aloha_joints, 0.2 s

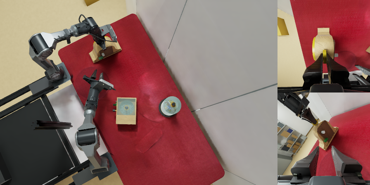R joints 72 119 -57 24 -37 23, 224 174 140, 52 77 -37, 51 -62 -59, 35. L joints 6 96 -70 -2 62 7, 331 323 176, 9 0 -100, -3 -100 0, 9. Camera 283 -223 1397, 8 14 -99, 88 -48 0
[0.111, 1.679, -1.215, -0.037, 1.089, 0.122, 0.09, 1.257, 2.078, -0.993, 0.426, -0.640, 0.402, 0.36]

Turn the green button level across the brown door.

[0.107, 1.619, -1.195, -0.008, 1.071, -0.158, 0.00, 1.237, 1.991, -0.861, 0.335, -0.682, 0.269, 0.37]
